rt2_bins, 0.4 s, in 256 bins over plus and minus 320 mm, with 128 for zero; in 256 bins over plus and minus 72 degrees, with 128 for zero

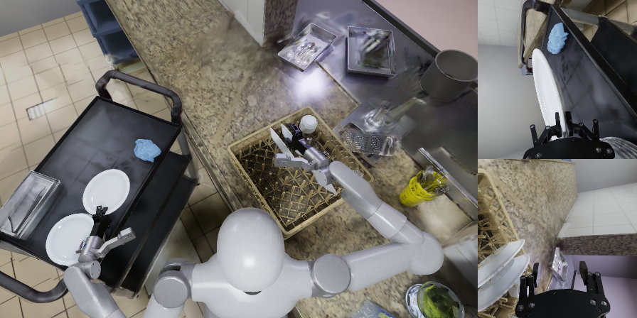R 536 -170 344, 85 42 -32, 36 -1 93, 62. L 283 557 190, 93 4 -36, -34 -19 -92, 8. Camera -91 37 1308, 47 -1 -88, -2 -100 0

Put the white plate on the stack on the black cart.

0 128 128 128 128 128 128 27 79 165 135 144 135 160 255
